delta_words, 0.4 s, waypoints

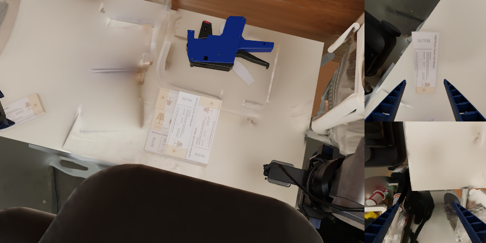R 266 798 10, 0 100 0, 25 0 97, 99. L -418 848 193, -1 100 0, -44 -1 90, 69. Camera 915, 0 98 19, 100 0 0

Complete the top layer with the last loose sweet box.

R right 0 tipaway 0 open 1 L left 10 down 38 near 3 cw 1 open 1
